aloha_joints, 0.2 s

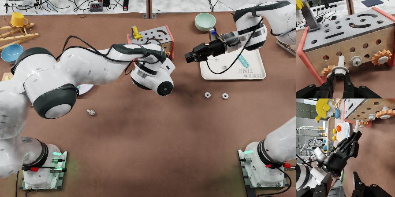R joints 16 10 -4 -133 81 105 -56, 433 -184 228, -17 93 -32, 15 -30 -94, 45. L joints -67 36 8 -102 73 129 -113, 493 1 122, 81 16 -57, 5 -98 -20, 19. Camera -188 -2 1049, 44 2 -90, -1 -100 -2
[-1.170, 0.629, 0.137, -1.775, 1.267, 2.256, -1.974, 0.21, 0.283, 0.176, -0.075, -2.315, 1.409, 1.827, -0.983, 0.50]

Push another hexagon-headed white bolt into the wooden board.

[-1.168, 0.650, 0.142, -1.746, 1.268, 2.251, -1.950, 0.00, 0.283, 0.176, -0.075, -2.315, 1.409, 1.827, -0.983, 0.50]
